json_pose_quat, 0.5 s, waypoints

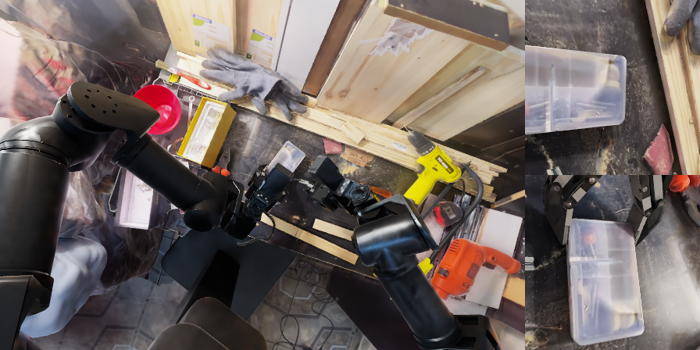R 353 23 28, -15 50 -85, 98 0 -18, 0. L 318 106 13, 60 1 -80, 1 -100 0, 69. Camera 291 137 718, 1 0 -100, 61 -79 1
{"right": {"position": [0.353, 0.023, 0.028], "rotation": [0.241, -0.696, -0.665, -0.119], "gripper": 0.000}, "left": {"position": [0.318, 0.106, 0.013], "rotation": [0.002, -0.949, -0.006, -0.315], "gripper": 0.069}}

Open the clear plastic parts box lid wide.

{"right": {"rotation": [0.242, -0.696, -0.666, -0.120]}, "left": {"gripper": 0.066}}
